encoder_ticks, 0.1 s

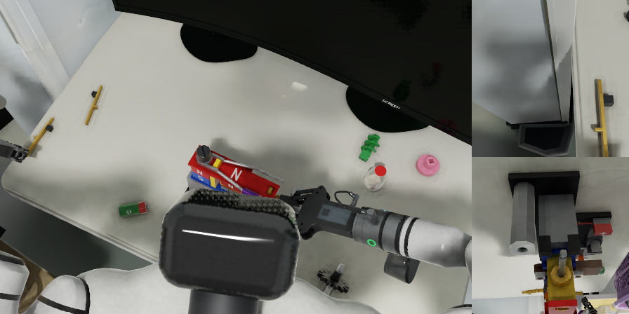R joints -13 109 -90 -115 -97 -79 293, 248 -65 186, 30 81 -50, -94 35 0, 12. L joints -12 -71 109 56 94 51 222, 351 489 35, 36 -7 -93, -31 -95 -5, 12. Camera -44 -20 981, 42 5 -91, 13 -99 0
1902,3291,1027,738,947,1149,5382,12,1914,1241,3287,2687,3123,2624,4569,12

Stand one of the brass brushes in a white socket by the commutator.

1902,3291,1027,738,947,1149,5382,12,1901,1223,3290,2658,3123,2617,4585,12
